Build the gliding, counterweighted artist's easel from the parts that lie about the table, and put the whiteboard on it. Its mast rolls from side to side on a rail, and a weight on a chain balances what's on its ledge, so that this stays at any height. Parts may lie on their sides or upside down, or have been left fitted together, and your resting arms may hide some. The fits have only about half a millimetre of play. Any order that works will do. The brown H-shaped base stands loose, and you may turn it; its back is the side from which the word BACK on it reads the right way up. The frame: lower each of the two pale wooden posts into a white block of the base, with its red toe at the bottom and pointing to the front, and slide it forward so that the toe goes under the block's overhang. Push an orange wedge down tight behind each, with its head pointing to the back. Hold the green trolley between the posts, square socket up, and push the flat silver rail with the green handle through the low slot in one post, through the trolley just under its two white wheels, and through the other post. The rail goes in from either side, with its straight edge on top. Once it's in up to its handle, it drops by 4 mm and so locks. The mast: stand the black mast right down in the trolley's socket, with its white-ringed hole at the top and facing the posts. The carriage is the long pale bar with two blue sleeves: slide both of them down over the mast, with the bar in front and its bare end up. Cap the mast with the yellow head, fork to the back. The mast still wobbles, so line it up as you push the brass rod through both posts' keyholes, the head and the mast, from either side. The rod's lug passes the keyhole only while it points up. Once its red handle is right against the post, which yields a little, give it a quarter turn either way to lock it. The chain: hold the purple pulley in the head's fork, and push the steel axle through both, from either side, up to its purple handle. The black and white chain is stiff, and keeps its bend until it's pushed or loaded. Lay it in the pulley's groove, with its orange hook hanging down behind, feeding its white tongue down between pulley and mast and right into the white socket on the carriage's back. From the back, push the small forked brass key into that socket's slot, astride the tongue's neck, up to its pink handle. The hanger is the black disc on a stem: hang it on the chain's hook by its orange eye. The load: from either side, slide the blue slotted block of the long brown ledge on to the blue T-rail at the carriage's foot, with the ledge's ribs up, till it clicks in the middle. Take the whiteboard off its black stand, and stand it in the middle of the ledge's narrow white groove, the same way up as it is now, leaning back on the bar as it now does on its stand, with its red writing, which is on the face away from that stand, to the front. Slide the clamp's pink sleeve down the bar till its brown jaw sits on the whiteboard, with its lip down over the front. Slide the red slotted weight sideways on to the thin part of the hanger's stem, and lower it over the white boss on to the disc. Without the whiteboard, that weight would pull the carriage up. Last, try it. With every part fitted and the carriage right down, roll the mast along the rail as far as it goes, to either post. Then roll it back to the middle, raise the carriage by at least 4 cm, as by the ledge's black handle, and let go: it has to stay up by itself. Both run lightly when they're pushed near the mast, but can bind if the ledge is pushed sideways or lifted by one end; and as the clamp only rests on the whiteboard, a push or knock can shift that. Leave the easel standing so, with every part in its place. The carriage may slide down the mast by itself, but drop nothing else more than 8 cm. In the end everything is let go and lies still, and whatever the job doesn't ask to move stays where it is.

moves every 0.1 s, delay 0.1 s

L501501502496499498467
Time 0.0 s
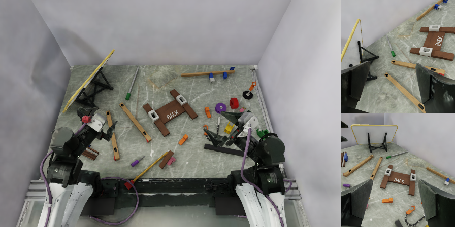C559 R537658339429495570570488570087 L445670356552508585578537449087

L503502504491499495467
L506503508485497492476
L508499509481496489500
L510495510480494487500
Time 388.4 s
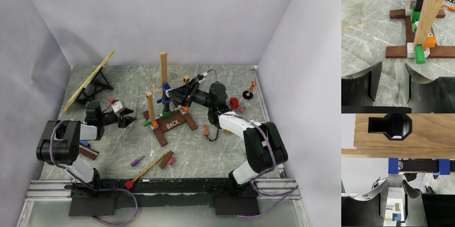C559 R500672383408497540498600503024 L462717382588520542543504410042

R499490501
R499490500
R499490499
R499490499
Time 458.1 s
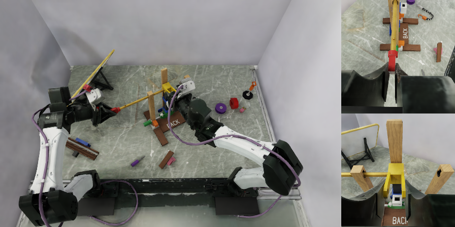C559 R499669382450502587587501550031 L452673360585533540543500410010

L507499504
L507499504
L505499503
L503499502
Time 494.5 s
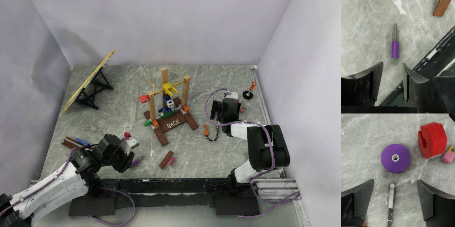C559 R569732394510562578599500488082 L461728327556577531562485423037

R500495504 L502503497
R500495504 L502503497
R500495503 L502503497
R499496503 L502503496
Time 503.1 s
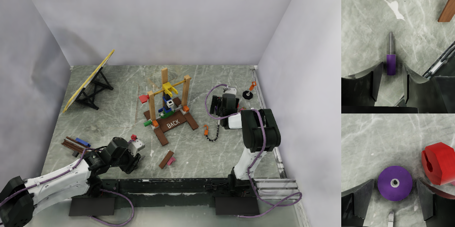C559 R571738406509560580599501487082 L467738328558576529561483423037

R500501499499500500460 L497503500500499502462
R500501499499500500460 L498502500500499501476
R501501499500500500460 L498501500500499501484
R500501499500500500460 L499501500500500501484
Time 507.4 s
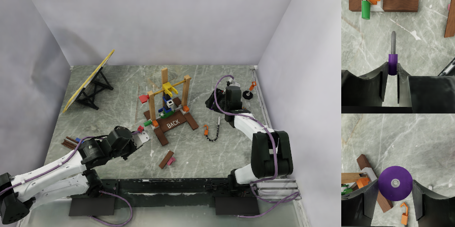C559 R551712398476558577588546493060 L469710341547572550548527416016

R454431491506493531490 L515440536530505508490
R455430488505492531490 L517438534531504508490
R456430485504492531490 L517435533531504508490
R458429481503491530490 L517432532531502508490
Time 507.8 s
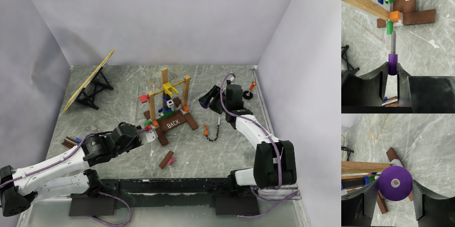C559 R540701393457552574573568495060 L472699348542565563537551422016

R459429478502490530490 L517429531531501508490
R461429475500489530490 L519427529530500508490
R463429472499489529490 L519426527530499508490
R465430469498488528490 L523429526528498507490
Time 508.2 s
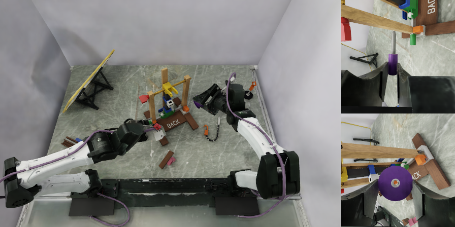C559 R530689384439542567552585494060 L478684356537552577524575438016

R466430465497487528490 L526432525526497507490
R469432464496487527490 L527447523519497503490
R471434463495486526490 L526458520514497500490
R478443471498489520490 L518468515509498496490
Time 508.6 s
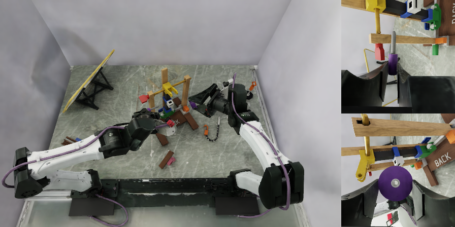C559 R524679376426534558534593489060 L485676362532545584517584449016

R480445470498488518490 L511472509507498495490
R482447471498489517490 L506473506506498493490
R483448472498489516490 L503473505506498493490
R482450476498489516490 L504474504505499493490
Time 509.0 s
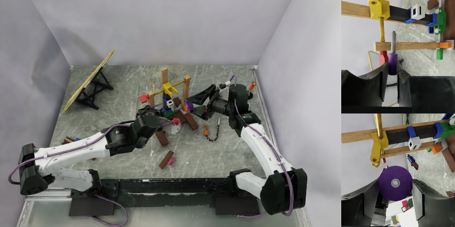C559 R519672369417528549521596482060 L487675363531543584516585450016

R481453481498489515490 L503475504505499493490
R482457485499490513490 L503476504505499493490
R485463493503492510490 L503476504505499493490
R489467500506495508490 L503476504505499493490
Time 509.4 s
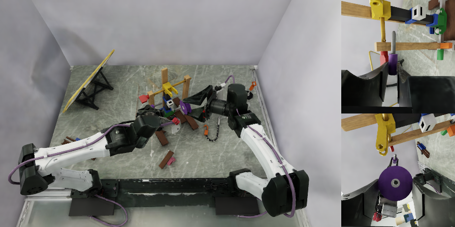C559 R515668365412524540514595473060 L487675363532543585516586451016

R491471505508497506490 L503477503504499494490
R492471506510497505490 L503477503504498494490
R492471506510497504490 L503477503504498494490
R492471507511498504490 L502477503504498494490
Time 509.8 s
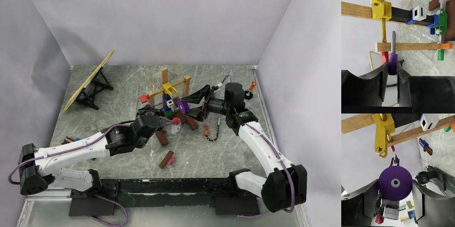C559 R513670367411524539513595471060 L487675363532542585516586451016

R493469505511498504490 L502478503504499494490
R494468503512498504490 L502479503504499494490
R496468502511499504490 L503479503504499494490
R497468501511499504490 L502479503504499494490
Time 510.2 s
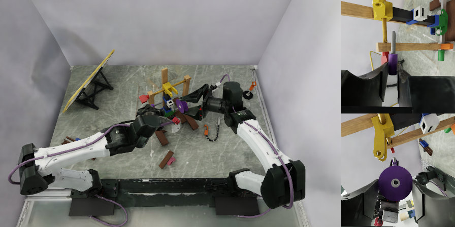C559 R512670367411523538513595471060 L487674363532542585516586451016

R497468501511499504490 L502479503504499494490
R497468501511499504490 L502479503504499494490
R497469501511499504490 L503479503504499494490
R497469501511499504490 L502479503504499494490
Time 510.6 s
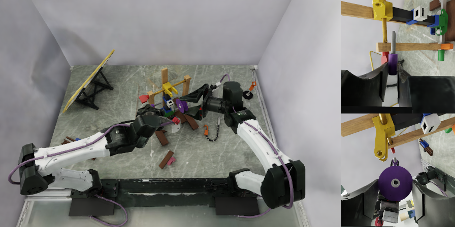C559 R512670368410523538512595471060 L487674363532542585516586451016

R497469501511499504490 L502480503504499494490
R497470501511499504490 L502481502503499495490
R497470500511499503490 L502482502503499495490
R497470500510498503490 L501482502503499495490
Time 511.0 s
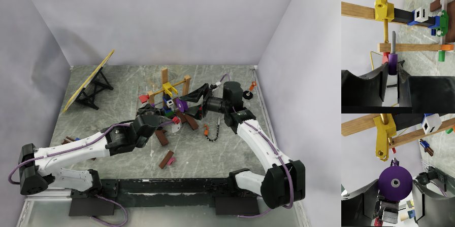C559 R512669368410523538512595472060 L488673364532541585517586452016

R497471500510498503490 L501483502503499495490
R497471500510498503490 L501484502503499495490
R497472500510499503490 L501484502503499495490
R497472500510499503490 L501484502503499495490
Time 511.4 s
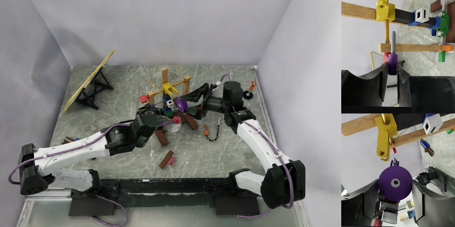C559 R512669368410522538512595472060 L488673364532541585518586452016

R497472500510499503490 L501484502503499495490
R497472500510498503490 L501484502503499495490
R497472500510498503490 L501484502503499496490
R497474500509499503490 L500487501502499497490
R498478499508499503490 L500492501
R498479499507499503490 L499497500
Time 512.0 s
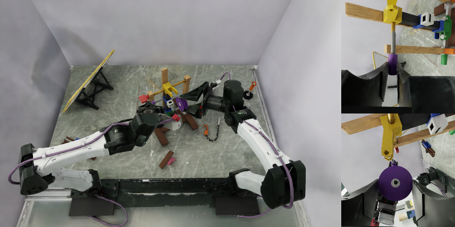C559 R512667368410521539511596474060 L488669364533538586521586454016

R498479499507499503490 L499498500
R498480499507499502490
R498480499507499502490
R498480499507499502490
R498480499507499502490
R498480499507499502490
R498480499507499502490
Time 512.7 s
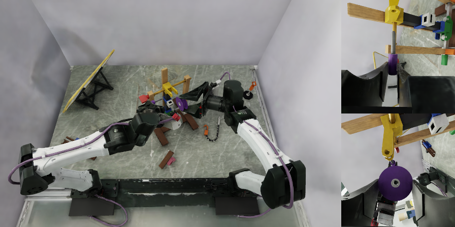C559 R512666368410521539511596475060 L488669364533538587521586454016

R499482499507499502490
R500487499505499502490
R500492498503499501490
R500495497
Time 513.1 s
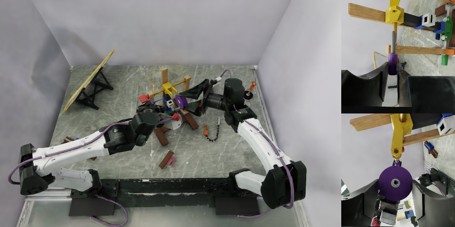C559 R512663368410518539510597479060 L488669364533538587521586454016

R500495497
R500496497
R500495497
R500496497
R500496497
R500496497
R500496497
R500496497
R500496497
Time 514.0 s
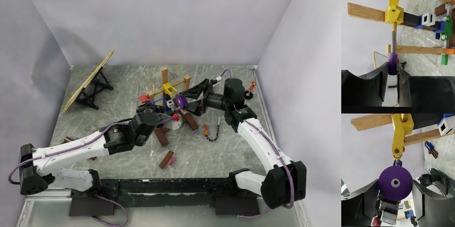C559 R512663368410518539510597479060 L488669364533538586521586454016

R500496497
R500496497
R500496498
R500498499
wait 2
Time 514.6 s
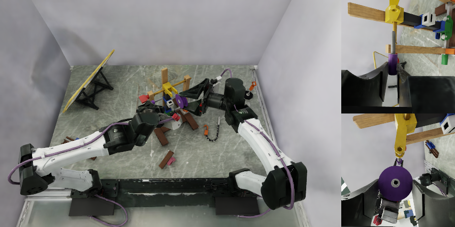C559 R512662368409517539510597480060 L488669364533538586521586454016

hold
R499501502 L502500501
R498502504501500500490 L505500502
R496503505 L507501503
R495504507 L509502503
R495506509 L510505504
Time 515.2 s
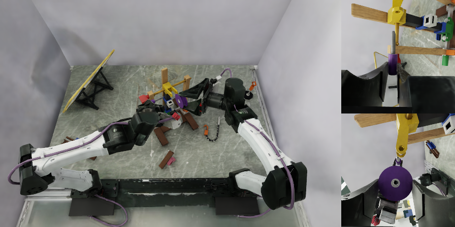C559 R511661368409516538509598482060 L489667364533537587522586455016

R495507511500501500490 L511507504
R497506510 L512507505
R498504508 L512506505
R499504507 L513504505
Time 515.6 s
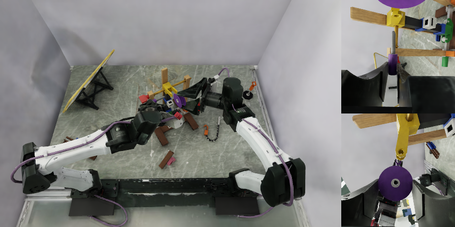C559 R510661369408515537509598483060 L490668365533538587521586454016

R500505507 L513504505
R500506507 L511503504
R500506506 L508504503
R500505505 L507503503
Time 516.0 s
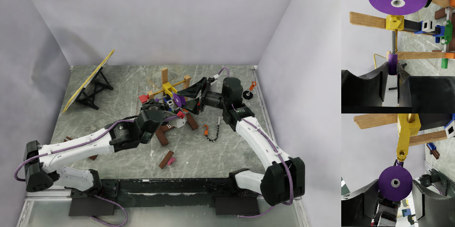C559 R509662369408515537509598483060 L492668366532538586520586454016

R500504505 L506503502
R500504505 L506503502
R500504505 L506503502
R500504505 L506503502
R500504505 L506503502
R500504504 L506503502
R500502503 L505502502
R501501501 L503501501
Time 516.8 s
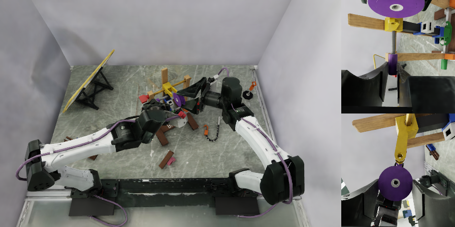C559 R509663370409516539509598482060 L493669367532539586520586454016

hold
hold
hold
hold
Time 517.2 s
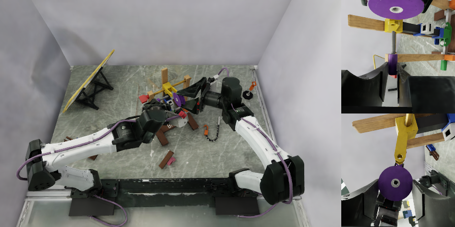C559 R509663370409516539509598482060 L493669367533538587521586454016

hold
hold
hold
hold
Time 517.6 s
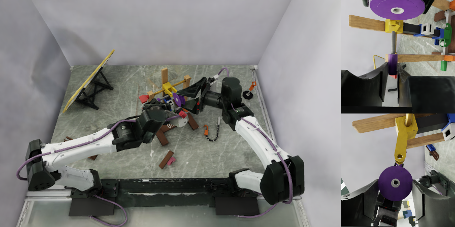C559 R509663370409515539509598482060 L494669367533538587521586454016

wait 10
R499501501
R498502503
R498502504
R498503506
R498503507
R498502507
R497501507
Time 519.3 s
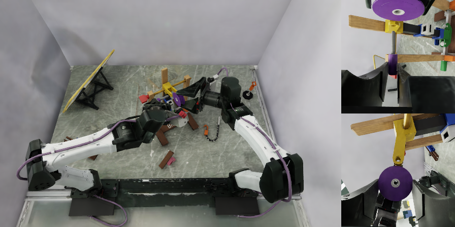C559 R509664372409516539509598481060 L494669367533538587521586454016

R497500507
R498498505
R498497504
R498496503
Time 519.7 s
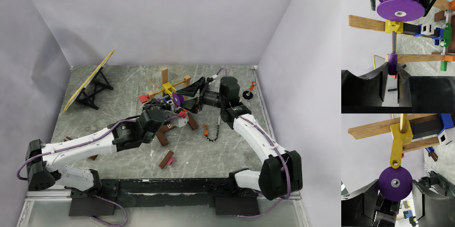C559 R509665373409516538509598481060 L494669367533538587521586454016

R498496503
R498496502
R499496502
R499496502
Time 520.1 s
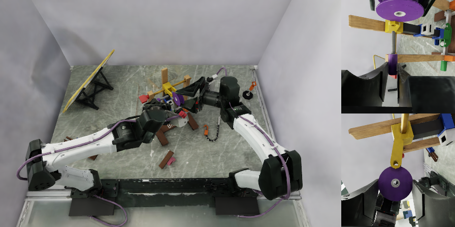C559 R509665373409516539509598481060 L494669367533538587521586454016

R499497502
R499497502
R499497502
R499497502
R499497502
R499497501
R499498501
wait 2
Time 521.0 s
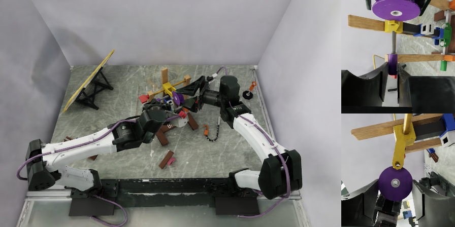C559 R508664373409516539509598482060 L494669367533538587521586454016

hold
R498500502 L501500500
R497501504 L503499501501499499490
R497502505 L504499501
R497503506 L505499502
R497502506 L504497501
R496501507 L503495501501499497490
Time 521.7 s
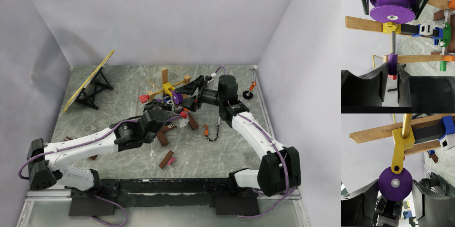C559 R507665375409516539509598481060 L494670367532539587520587454016

R496501507 L502494500501499497490
R496502507 L502493500501499497490
R496502506 L502494500501499497490
R497502506 L502494500501499497490
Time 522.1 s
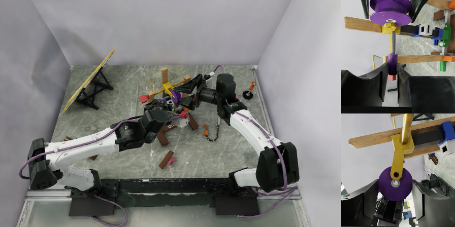C559 R506666377409516539509598481060 L494670367532539587520587454016

R497501506 L502493500501499497490
R497501506 L502493500501499497490
R497500504 L502493500501499497490
R498500502 L502493500501500497490
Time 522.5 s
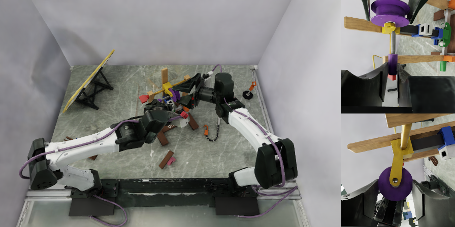C559 R505667379409516539509598481060 L495671367531539587520587454016

L502493500501500497490
L502493500501500497490
L502493500501500497490
L502494500501500497490
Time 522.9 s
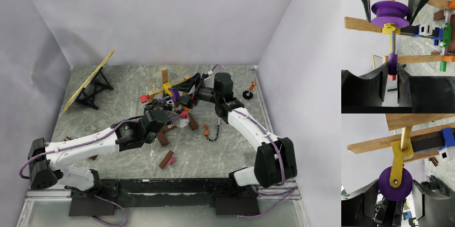C559 R505667379409516539509598482060 L495670367532538587520587454016

L501494500501500497490
L501494500
L501495500
L500495500
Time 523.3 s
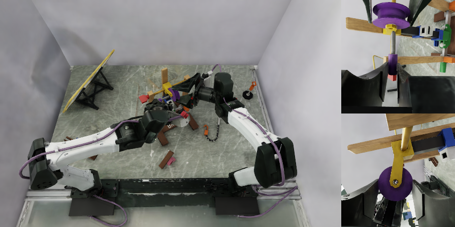C559 R505667379409516539509598482060 L495670367532538587521587455016

L500495500
L500496499
L500496499
L500496500
L500496500
L500496500
L500496500
L500496500
L500496500
L500496500
L500496500
L500497499
L500497500
L500497500
L500497500
L499497499
L500497499
L499497499
L499497500
L499497500
L499497499
L499497500
L499497499
L499497499
L499497500
L500497499
L500497499
L499497499
L499497500
L499497500
L499497500
L499497500
L499497500
L499497500
L499497500
L499497500
L499497499
L500497500
L500497500
L500498500
L500498500
L500498500
L500498500
L500498500
L500498500
L500498500
L500498500
L500498500
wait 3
